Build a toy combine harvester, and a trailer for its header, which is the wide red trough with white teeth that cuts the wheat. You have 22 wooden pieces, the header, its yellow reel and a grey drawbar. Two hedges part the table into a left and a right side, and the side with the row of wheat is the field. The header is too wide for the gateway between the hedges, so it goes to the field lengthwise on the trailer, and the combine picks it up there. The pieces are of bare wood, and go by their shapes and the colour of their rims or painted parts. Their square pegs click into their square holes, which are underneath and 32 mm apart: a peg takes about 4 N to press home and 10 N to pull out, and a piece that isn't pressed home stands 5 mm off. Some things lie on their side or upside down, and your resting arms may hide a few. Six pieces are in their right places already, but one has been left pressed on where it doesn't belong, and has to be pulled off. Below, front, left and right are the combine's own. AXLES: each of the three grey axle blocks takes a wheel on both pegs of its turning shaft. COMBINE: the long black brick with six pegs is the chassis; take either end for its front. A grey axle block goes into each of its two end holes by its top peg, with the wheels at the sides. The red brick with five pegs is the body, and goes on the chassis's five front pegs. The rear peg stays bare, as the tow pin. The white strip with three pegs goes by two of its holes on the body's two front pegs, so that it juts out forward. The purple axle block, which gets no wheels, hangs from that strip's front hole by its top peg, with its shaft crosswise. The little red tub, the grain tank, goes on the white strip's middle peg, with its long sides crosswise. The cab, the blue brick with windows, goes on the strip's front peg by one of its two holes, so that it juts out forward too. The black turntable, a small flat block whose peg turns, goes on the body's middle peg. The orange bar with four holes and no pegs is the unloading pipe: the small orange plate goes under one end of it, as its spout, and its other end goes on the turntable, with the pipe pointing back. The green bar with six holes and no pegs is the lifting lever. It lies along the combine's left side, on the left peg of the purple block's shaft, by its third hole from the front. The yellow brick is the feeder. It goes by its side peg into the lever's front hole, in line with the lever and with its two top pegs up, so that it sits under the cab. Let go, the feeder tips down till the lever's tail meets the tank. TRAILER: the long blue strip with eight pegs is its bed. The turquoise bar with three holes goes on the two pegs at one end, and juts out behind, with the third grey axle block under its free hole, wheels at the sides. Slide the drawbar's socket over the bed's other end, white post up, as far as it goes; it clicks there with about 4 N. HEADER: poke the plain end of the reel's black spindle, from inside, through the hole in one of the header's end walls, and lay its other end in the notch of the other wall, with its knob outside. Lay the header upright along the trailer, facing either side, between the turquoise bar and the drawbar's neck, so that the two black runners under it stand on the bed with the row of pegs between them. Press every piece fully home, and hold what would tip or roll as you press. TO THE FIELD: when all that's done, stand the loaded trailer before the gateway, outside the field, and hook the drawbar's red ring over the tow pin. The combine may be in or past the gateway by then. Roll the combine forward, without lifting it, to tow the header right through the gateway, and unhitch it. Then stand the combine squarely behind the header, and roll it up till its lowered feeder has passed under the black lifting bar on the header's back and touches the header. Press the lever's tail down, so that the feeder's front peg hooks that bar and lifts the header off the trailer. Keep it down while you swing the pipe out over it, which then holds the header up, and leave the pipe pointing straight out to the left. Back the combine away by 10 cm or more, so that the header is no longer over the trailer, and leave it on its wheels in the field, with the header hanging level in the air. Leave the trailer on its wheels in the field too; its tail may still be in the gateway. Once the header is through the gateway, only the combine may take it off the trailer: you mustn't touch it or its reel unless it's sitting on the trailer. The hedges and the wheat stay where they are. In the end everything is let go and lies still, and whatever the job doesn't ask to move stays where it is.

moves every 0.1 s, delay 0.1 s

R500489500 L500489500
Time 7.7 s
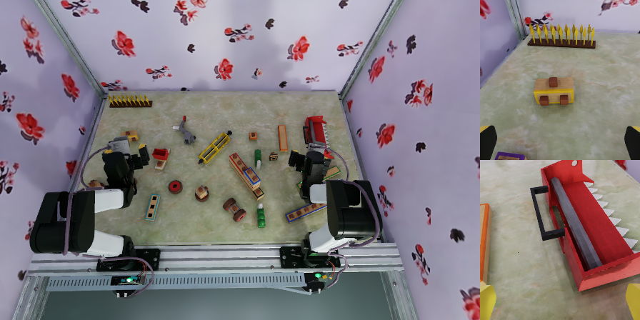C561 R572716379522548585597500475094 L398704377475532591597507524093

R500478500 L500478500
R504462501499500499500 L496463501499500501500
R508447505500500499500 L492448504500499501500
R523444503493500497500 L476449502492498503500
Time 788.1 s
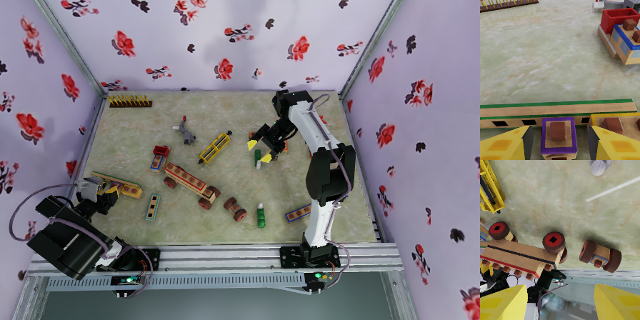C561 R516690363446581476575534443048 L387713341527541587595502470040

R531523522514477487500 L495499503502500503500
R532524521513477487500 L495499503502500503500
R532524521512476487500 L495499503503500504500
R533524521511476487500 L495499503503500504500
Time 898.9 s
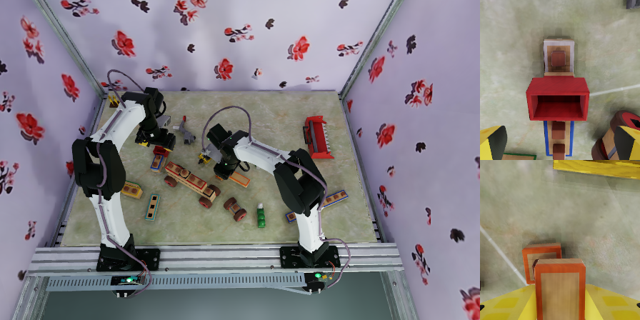C561 R488719361483598512552499585031 L426706379498600499598502480078

R490494489502494503490
R491494489501495502490
R492494489501495502490
R492493489500495502490
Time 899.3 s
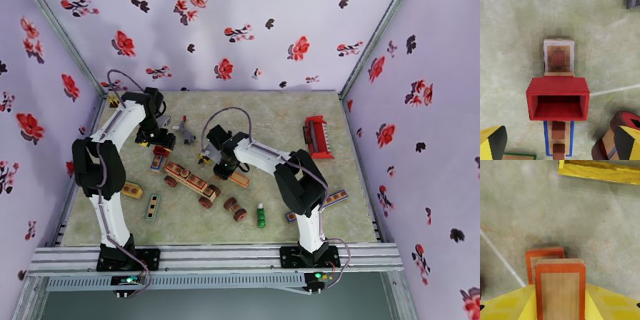C561 R488719361481597514551498586031 L426706379498600499598502480078

R494493489500496502490
R494493489500496501490
R494493489500496502490
R494493489500496502490
R494493489500496501490
R494493489500496501490
R494493489500496501490
R494493489500496501490
R494493489500496501490
R494493489500496501490
R495494490500496501490
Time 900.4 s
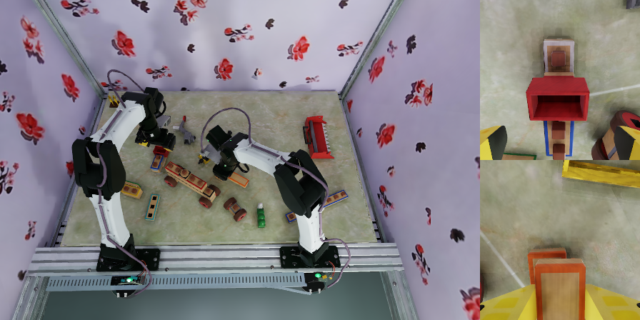C561 R487719360481597514550498587031 L426706379498600499598502480078

R498494494
R500494498
R501492502
R501491503
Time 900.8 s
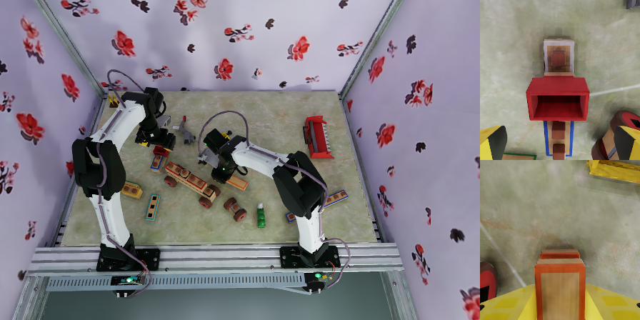C561 R485720358480597512547499588031 L426706379498600499598502480078

R501491503
R501491503
R501491503
R501491503
R501491503
R501491503
R501492503
R501495502
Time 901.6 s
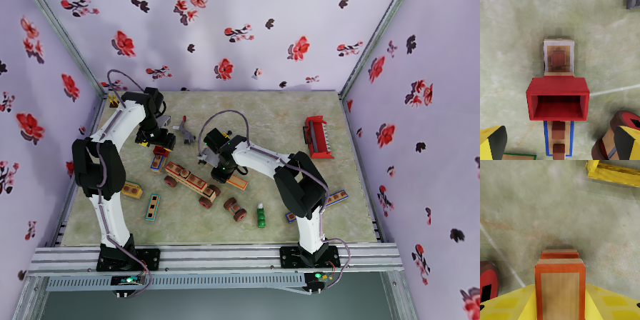C561 R485719358479597513547498588031 L426706379498600499598502480078

R500497502
R500499501
hold
hold
R500499501
R500499501
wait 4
R499498501
R499500501496500497490
R499501500493500494490
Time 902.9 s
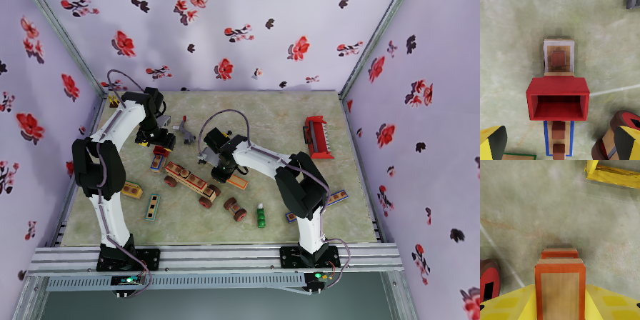C561 R485718358479597513547498588031 L426706379498600499598502480078

R499504500493500494490
R504516496493500493490
R509525491492500492490
R508524493493500493490
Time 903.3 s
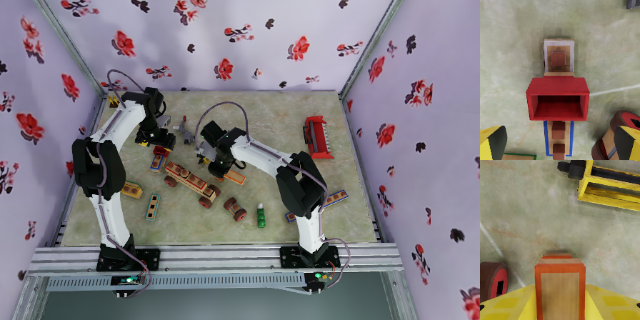C561 R483712359479597512547499588031 L426706379498600499598502480078

R505523495495500495490
R504522497495500496490
R503521497496500496490
R503521497496500496490
R503521498496500496490
R503521497496500496490
R503521498496500496490
R503521497496500496490
R503521498496500496490
R503521498496500496490
R503521497496500496490
R500500500500500500490
hold
hold
hold
hold
R500500500
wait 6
R500501500
R500503500
R500505500
R501506500499500499490
R501508500
R501510499
R501511500498500498490
R502513499498500498490
R502514499497500497490
R502516499497500497490
R502517499497500497490
R502519499497500497490
R502521499496501496490
R503522499496501496490
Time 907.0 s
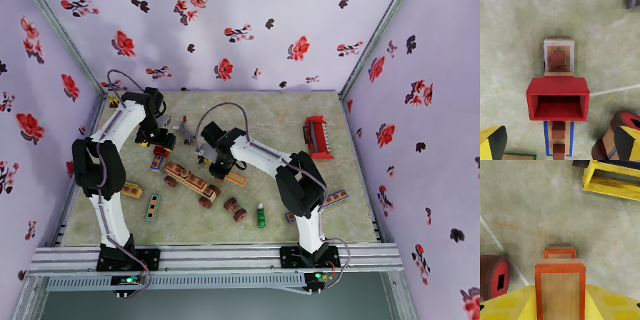C561 R484713358481598510546500589031 L426706379498600499598502480078

R503522499496501496490
R503520499497501496490
R503519499497501497490
R503519499497501497490
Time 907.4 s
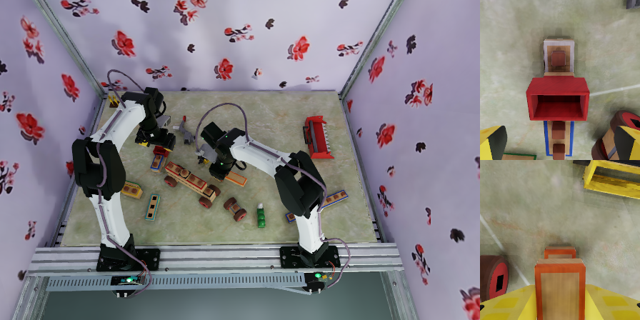C561 R484714358481598510546500589031 L426706379498600499598502480078

R503519499497501497490
R503519498497501496490
R503520498496501496490
R503518498497501497490
R502515499497501497490
R502513499498501498490
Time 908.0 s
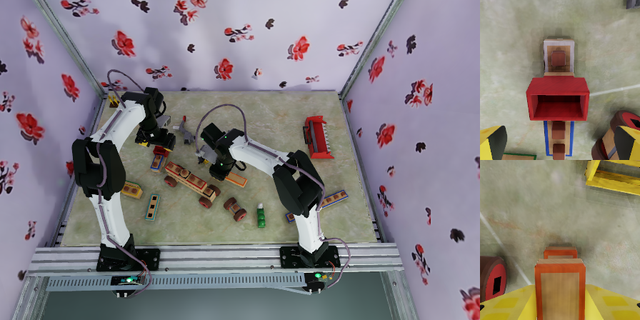C561 R485715358483598509546500589031 L426706379498600499598502480078

R502513499498501498490
R502513499
R502513499498501498490
R503513499498501498490
R503513499498501498490
R503513499498501498490
R503513499498501498490
R503513499498501498490
R503513499498501498490
R502511499
R501507500
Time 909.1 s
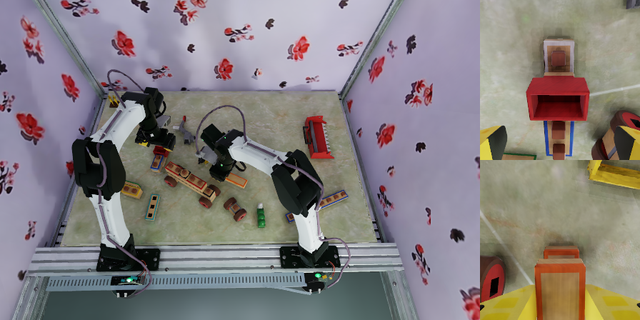C561 R485717357484598507546501589031 L426706379498600499598502480078

R500501501
R499499502
R499499502
R499499502
R499499502
R499499502
R499499502
R499499502
R499499502
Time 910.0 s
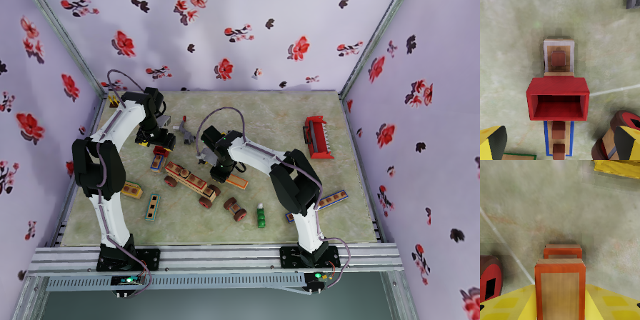C561 R486719357485599506546501589031 L426706379498600499598502480078

R499498502
R499498502
R500498502
R500498501
R500498502
R501498503
R501498503
R501498503
R500498502
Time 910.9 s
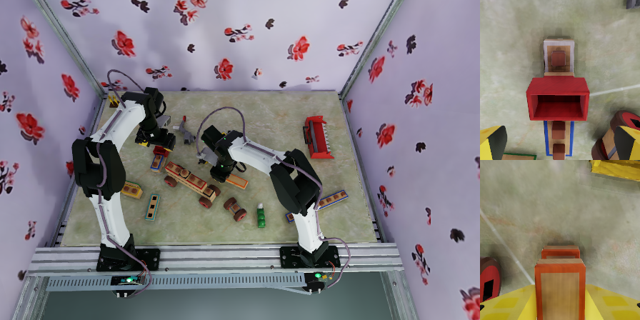C561 R486719358485599507546501589031 L426706379498600499598502480078

R500498501
R499498501
R499498501
hold
R499498501
R499498501
R499498501
R499498501
hold
R499498501
R498498500
R497498499500499500490
R497498499
R497498499
R497498499
R497498499
R498499499
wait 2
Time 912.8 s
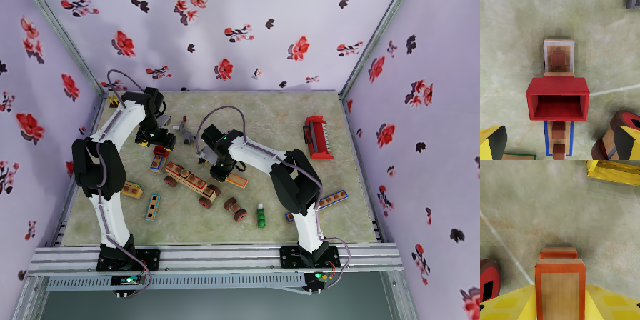C561 R485718358484598507547501588031 L426706379498600499598502480078

hold
hold
hold
R500501499
R500500498
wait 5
R499500499
hold
hold
hold
R500501498
R500501498
R500501498
hold
hold
hold
hold
R501502500
R500503500
R501505500
R500505500
R500505500
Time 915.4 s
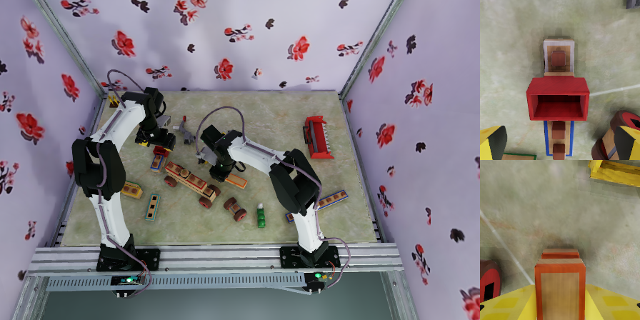C561 R485719358484599507546501589031 L426706379498600499598502480078

R500506500
R501508499
R502509498499500499490
R504509497
R505508496
R507508494499500498490
R508508493
R509508491498500498490
R510508490498500497490
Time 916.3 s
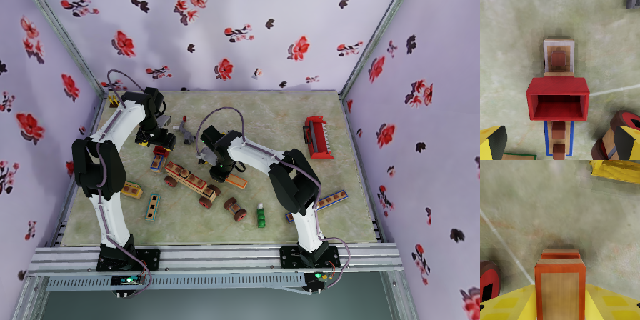C561 R485719358485599507546501589031 L426706379498600499598502480078

R510508490498500497490
R510508490498500498490
R508503493
R508503493
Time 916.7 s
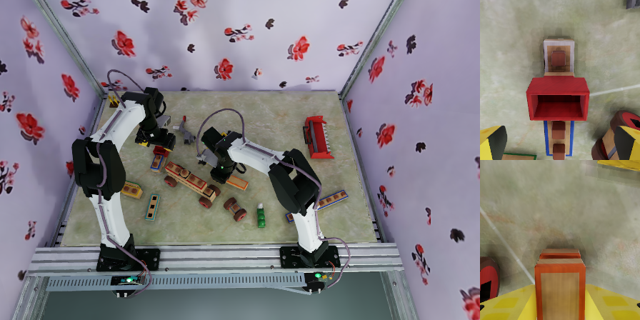C561 R486721357486599506546502589031 L426706379498600499598502480078

R507504494500500500490
R506505495502500501490
R505506496503500503490
R504506498504500504490
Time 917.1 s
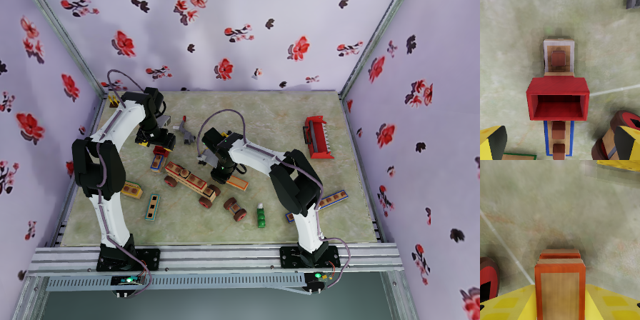C561 R486721357484598507546501589031 L426706379498600499598502480078

R502505500505500504490
R500504502505500504490
R500503501503500503490
R501502501
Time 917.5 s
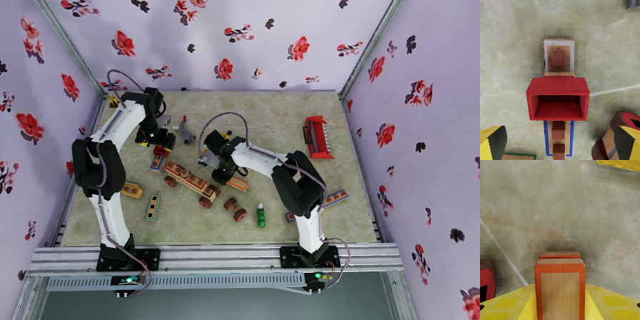C561 R486722357481598510546500589031 L426706379498600499598502480078

hold
hold
hold
hold
hold
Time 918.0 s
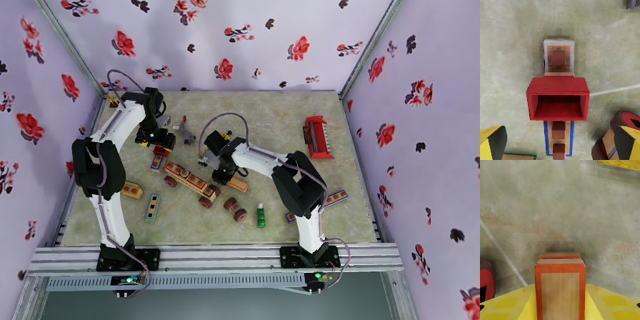C561 R486722357480597511546499589031 L426706379498600499598502480078

hold
hold
hold
hold
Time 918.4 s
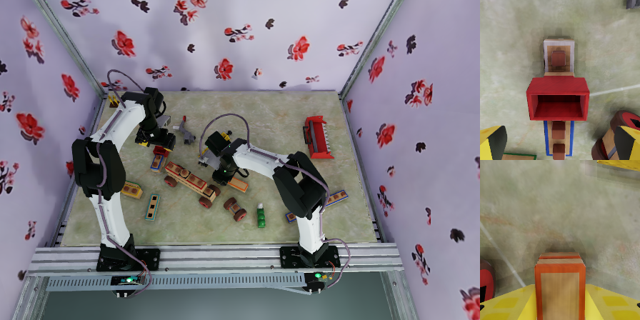C561 R486722357480597512546499589031 L426706379498600499598502480078

R505508496497500496490
R510516491494500493490
R516523486492500490490
R522530481490501487490
R526534478488501485490
R529538476487501484490
R529538476487500484490
R529538476487500484490
R528537476487500484490
R528537475487501484490
R520528483490501489490
R511518490494500493490
R505510495496500496490
R498501501499500500490
R500498500
R500494500
R499495500
R499495499
R499495499
R499495500
R500495500
R500495500
R499495500
R499495499
R499495499
R499495500
R500495500
R500495500
R499495500
R500499500499500499490 L500509501
R500502500500500500490 L499516501
R500502500500500500518 L498525501
R500502500500500500518 L498530501
R502494499500500500516 L499528504
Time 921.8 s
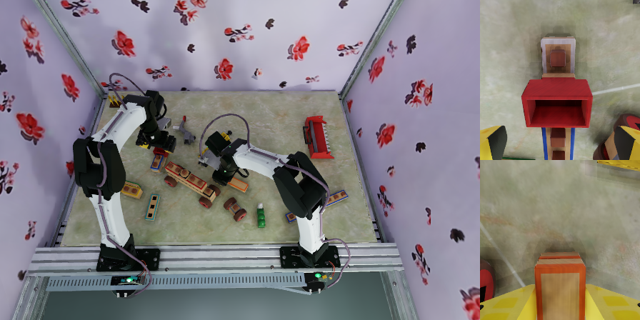C561 R486723356479597512546499589039 L426710378498600498598502480078

R502483499 L499526506
R506471500501498500500 L499522506
R510459499502496500500 L499521505
R518451503504489499500 L498517503
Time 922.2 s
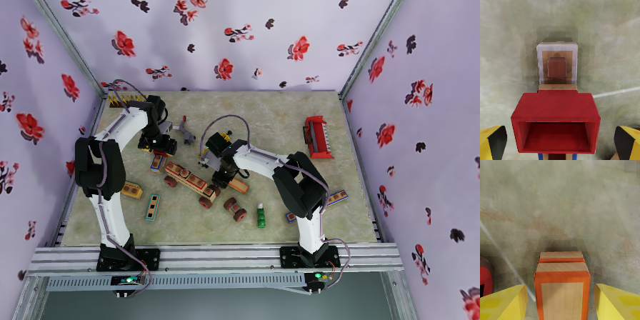C561 R487722355480597511545499589048 L426715379498600500598502480078

R524447509507482498500 L498514503
R531453511508477496500 L498513501
R534461509508474494500 L498513500
R534467505508472492500 L498513499
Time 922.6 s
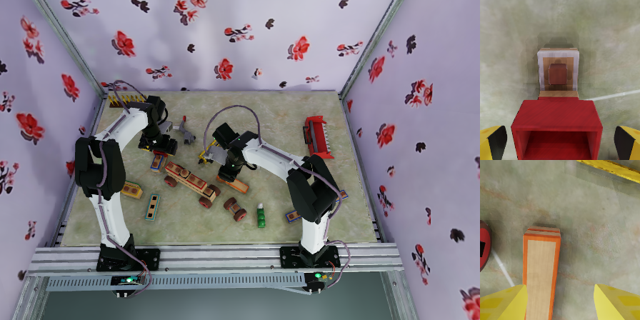C561 R493712359479597514533493594048 L426716380499600502598502480078

R534468505508471492500 L498513499
R534469504509470491500 L498513499
R536470504509470491500 L498513499
R537471502508470490500 L498513499
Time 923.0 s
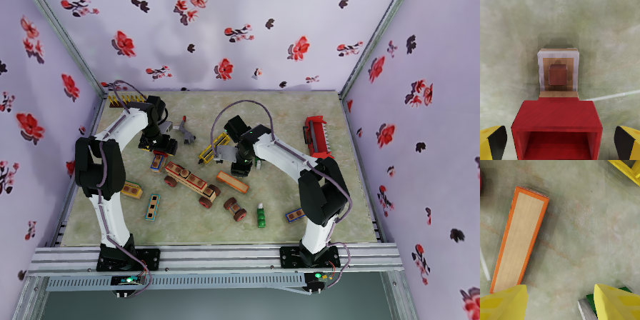C561 R503706362481597516504484599048 L426716380499600502598502480078

R538474500508470490500 L498513499
R538476498507471489500 L499512499
R539478496507471489500 L499510499
R539481493506470488500 L500508499
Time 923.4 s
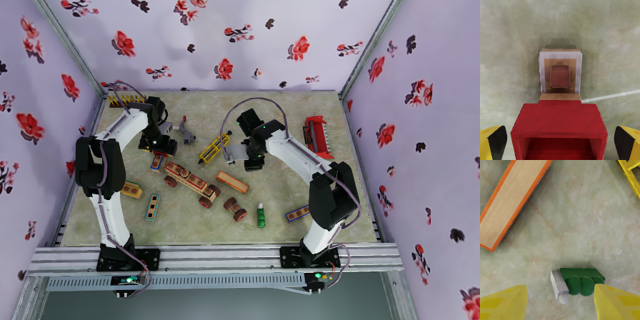C561 R511701364482596520481477595048 L425717380498600501598502481078

R540483491505470487500 L500508499
R539483490505470487500 L500508499
R539484490504471487500 L499508499
R539484488504471487500 L500508499
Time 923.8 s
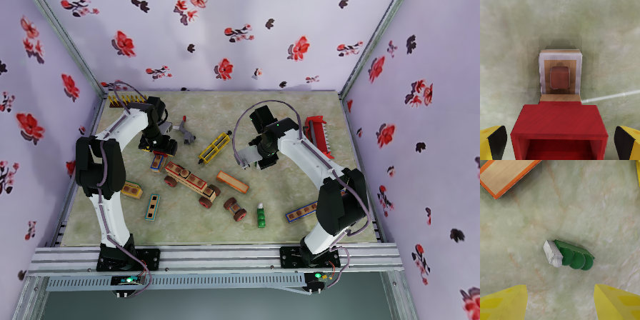C561 R520697365485596522454473585048 L425717380499600501598502481078

R538485488503471487500 L500508498
R537486485503470487500 L500508499
R533487483502477484500 L499508498
R524490484501485487500 L500508499
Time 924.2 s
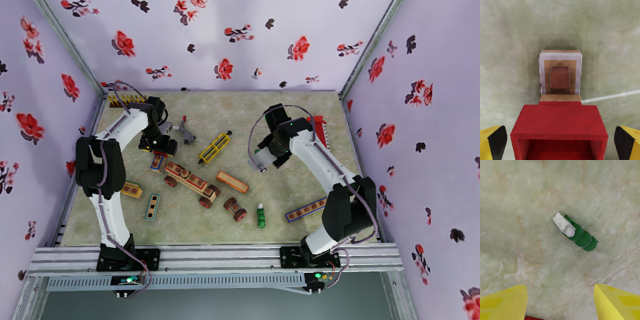C561 R531694364488596525430474567048 L425717380499600501598502481078

R516492486499492490500 L500507499
R512494488498495493500 L500507499
R510494488498497495500 L500507499
R509494488498498496500 L500507499
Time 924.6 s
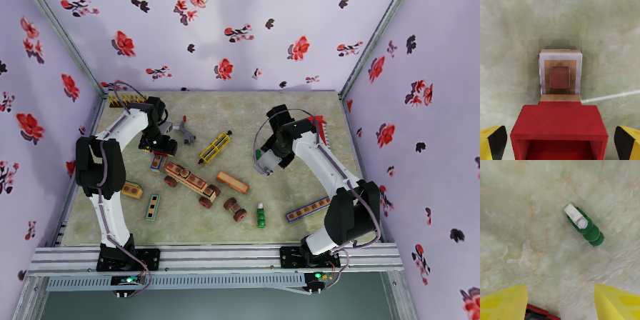C561 R532693363491596525425477562048 L425717380499600501598502481078

R509494489498498496500 L500507499
R508494489498499496500 L500507499
R508493489498499496500 L500506499
R508493489498499496500 L500504499
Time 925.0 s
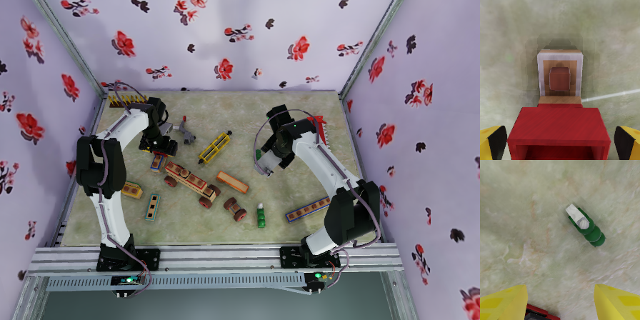C561 R532694363491596525425477562048 L425718379498600500598502480078

R508493489498499497500
R508493489498499497500
R508493489498499497500
R508493489498499497500
R508493489498499497500
R507494490498499497500
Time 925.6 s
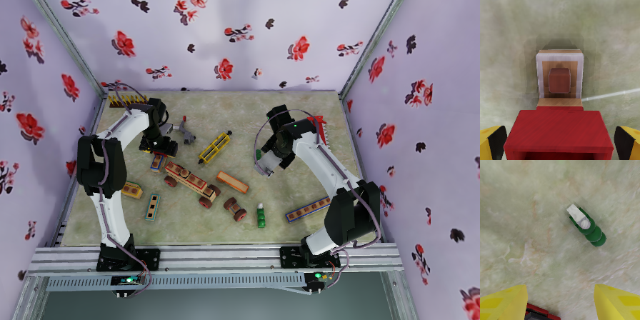C561 R533693363492596525424478561048 L425719379498600500598502480078

R506495492498499497500
R506496492498499497500
R506495493499499497500
R506495493
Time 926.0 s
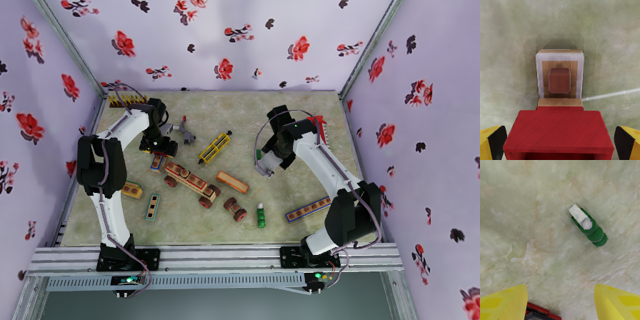C561 R533693362492597525424478561048 L425719379498600500598502480078

R506495493
R506495493
R506495493
R505495493
R505496494
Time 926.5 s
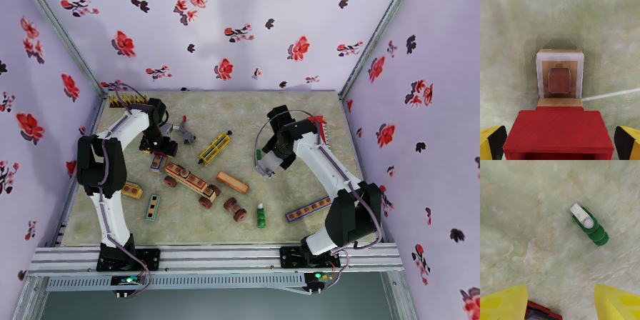C561 R533693362493597525424479561048 L425719379498600500598502480078

R503497496
R502498498
R502498498
R502498498
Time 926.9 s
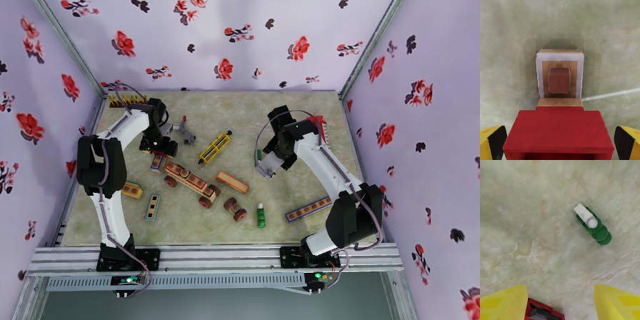C561 R534692361494597524424480562048 L425719379498600500598502480078

R502498499
R501498498
R501498498
R501498498
R502498499
R502498499
R501498499
R501498499
R501498499
R501498500 L500499500
R501498499 L499499500500499499500
R501498499 L499498500
hold
L499498500
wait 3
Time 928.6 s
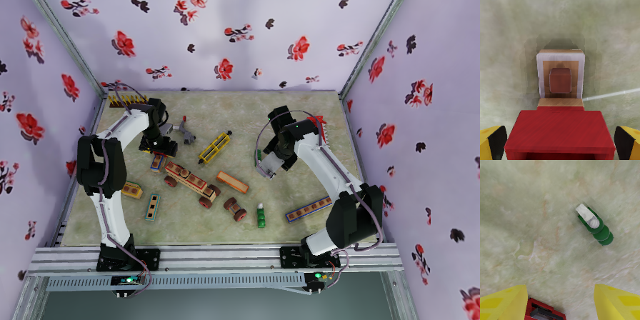C561 R534692360494597524424480562048 L425719379498600500598502480078

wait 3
R499499502
R499499502
R499499502
R500499502
R500499502
R500499502
R499499501 L500499500500500500460
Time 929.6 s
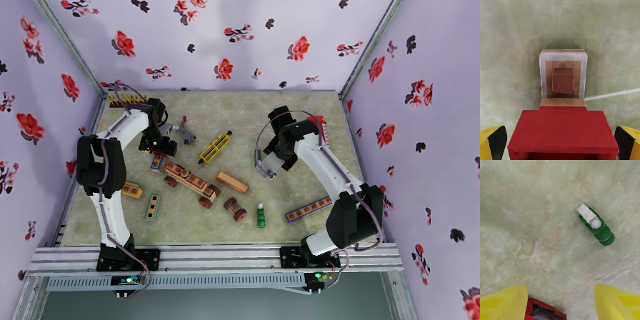C561 R535692360495597524424481562048 L425719379498600500598502481078

R499499501 L500499500500500500460
L500499500500500500460
R500499502 L500499500500500500460
R500499502 L500499500500500500460
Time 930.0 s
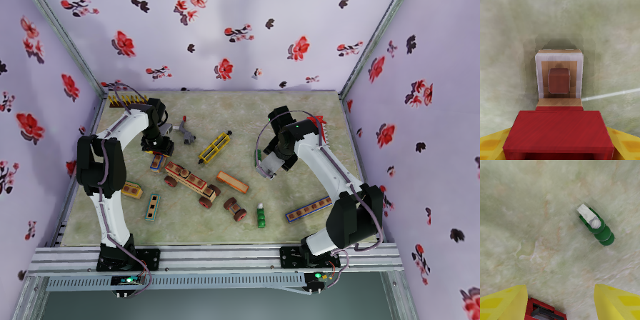C561 R535692360495597524424481562048 L425719379499600500598501481052

R500499502 L500499500501500500460
R499499502
R499499501
R499499501
R500499502
R500499502
hold
R499499501
hold
